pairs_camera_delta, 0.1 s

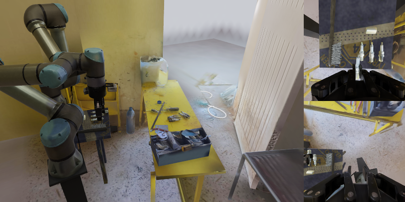R -254 74 923, -6 87 49, 26 49 -83, 36. L -304 60 1190, 0 86 52, -26 -50 83, 11. Camera 728, 0 -86 -51

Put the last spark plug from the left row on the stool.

R: rotation rx=-0.1 ry=+0.0 rz=+0.0 grip=+1 | L: position x=-24 y=+42 z=-7 rotation rx=+0.0 ry=+0.0 rz=-0.1 grip=-11
